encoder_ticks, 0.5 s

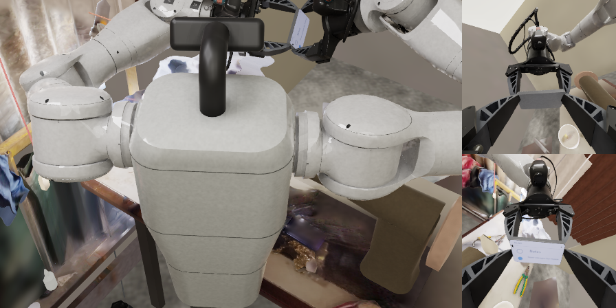R joints -14 -8 23 -119 41 20 45, 435 -147 420, 47 67 -57, 85 -16 51, 89. L joints 28 -64 -28 -74 -47 -22 -60, 432 -122 430, -21 -98 1, -84 17 -52, 83. Camera -574 -55 1093, 69 4 -72, 6 -100 0
1890,1956,2310,694,2514,2276,2555,89,2372,1323,1729,1202,1514,1794,1369,83

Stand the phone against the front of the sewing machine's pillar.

1890,1953,2309,695,2513,2281,2557,68,2373,1323,1729,1203,1514,1794,1369,68
